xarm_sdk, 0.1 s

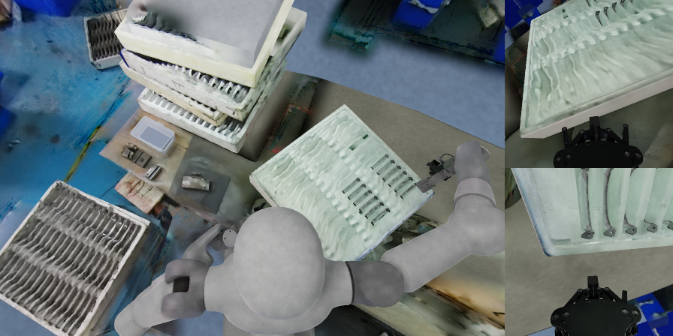R 401 -679 125, 18 -9 -98, 81 58 9, 0. L 258 -9 129, 48 -66 -58, -88 -39 -28, 0. Camera 11 49 1256, 36 1 -93, -3 -100 -2
right.set_servo_cartesian([401.2, -679.4, 124.6, 174.7, 10.0, 124.9])
right.set_gripper_position(0)
left.set_servo_cartesian([258.0, -9.5, 128.7, -154.5, -50.1, -86.0])
left.set_gripper_position(0)

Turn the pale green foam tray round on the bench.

right.set_servo_cartesian([398.5, -680.8, 124.0, 175.1, 9.9, 124.9])
left.set_servo_cartesian([260.6, -9.6, 129.8, -154.2, -50.1, -86.1])
